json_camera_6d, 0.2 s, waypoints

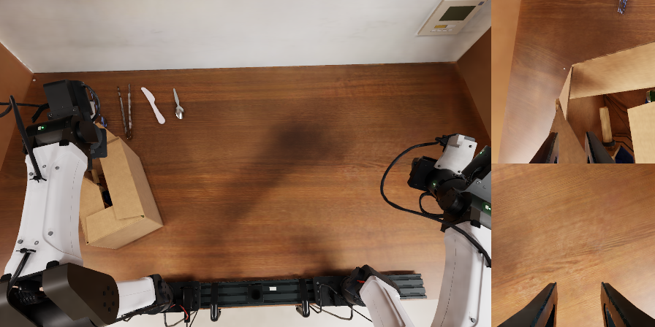R 424 2 631, 20 -37 91, 96 28 -10, 30. L -401 -40 626, -59 5 81, 81 -3 59, 19. Camera 793, 0 -36 -93
{"right": {"position": [0.424, 0.002, 0.631], "rotation": [0.218, -0.888, -0.404, 0.956, 0.278, -0.097], "gripper": 0.030}, "left": {"position": [-0.401, -0.040, 0.626], "rotation": [-0.052, -0.998, 0.025, 0.808, -0.028, 0.589], "gripper": 0.019}}

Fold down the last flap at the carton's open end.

{"right": {"position": [0.424, 0.002, 0.631], "rotation": [0.217, -0.889, -0.404, 0.956, 0.277, -0.097], "gripper": 0.030}, "left": {"position": [-0.404, -0.058, 0.624], "rotation": [-0.244, -0.968, -0.056, 0.864, -0.244, 0.440], "gripper": 0.020}}
